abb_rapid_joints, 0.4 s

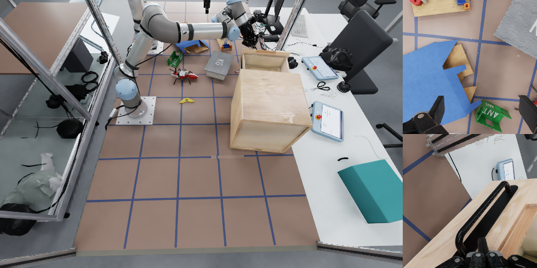R joints 111 -49 58 -127 -128 -41, 812 -101 294, 56 -43 -71, 57 -43 70, 0. L joints -86 -92 -87 -94 87 -2, 500 265 347, -3 -4 -100, 11 -99 3, 89. Camera 421 -1124 993, 3 49 -87, 100 -3 2
T_ROB_R: MoveAbsJ [110.7,-49.1,57.9,-127.2,-127.6,-41.2], vmax, fine, tool0;
T_ROB_R: g_MoveTo 0.0;
T_ROB_L: MoveAbsJ [-85.7,-91.6,-86.9,-93.8,87.1,-1.8], vmax, fine, tool0;
T_ROB_L: g_MoveTo 88.6;

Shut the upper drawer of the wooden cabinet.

T_ROB_R: MoveAbsJ [108.3,-52.3,63.7,-131.5,-126.4,-43.9], vmax, fine, tool0;
T_ROB_R: g_MoveTo 0.1;
